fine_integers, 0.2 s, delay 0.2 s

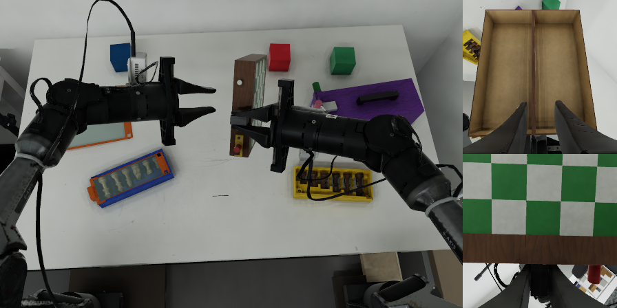R 281 -22 296, 34 89 -30, -77 7 -64, 14. L 332 33 271, 23 -90 -38, 75 -8 65, 25. Camera 0 -1 853, 37 -1 -93, -3 -100 0
28061,-2214,29553,-15605,10710,3258,1383,33181,3344,27070,17113,9811,-3508,2510

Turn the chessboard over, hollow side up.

27538,-1726,30961,-15335,10280,3519,0,33181,3344,27070,17118,9801,-3502,2600
